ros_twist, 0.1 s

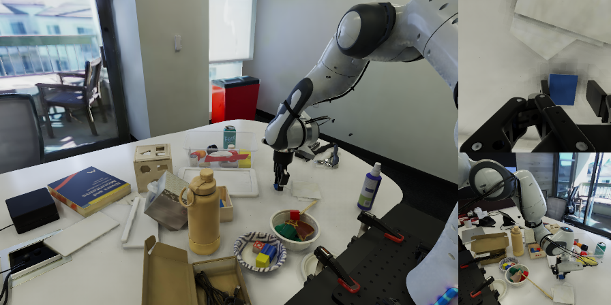R 586 -243 22, 0 1 -100, -82 58 0, 45. Camera 31 519 634, 67 -59 -46, -65 -76 3

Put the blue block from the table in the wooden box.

twist: {linear: {x: -0.002, y: 0.006, z: -0.001}, angular: {x: 0.00, y: 0.00, z: 0.00}}
gripper: {position: 0.045}
